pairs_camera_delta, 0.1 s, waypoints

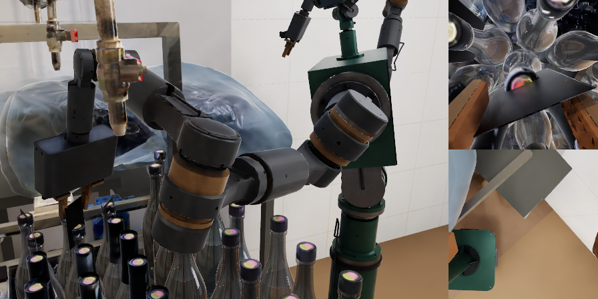R 237 -367 1609, -36 85 39, 32 -28 91, 72. L -280 107 788, -22 86 46, 60 -26 76, 38. Base. Head 34 40. Camera 606, 0 -95 -31

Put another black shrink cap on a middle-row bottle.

R: position x=+0 y=+0 z=+0 rotation rx=-0.1 ry=+0.0 rz=+0.0 | L: position x=+0 y=+3 z=+1 rotation rx=-0.1 ry=-0.2 rz=+0.1 grip=-6 | base forward=+0 left=+0 turn_left=+0.0 | head pan=-0.1 tilt=+0.0
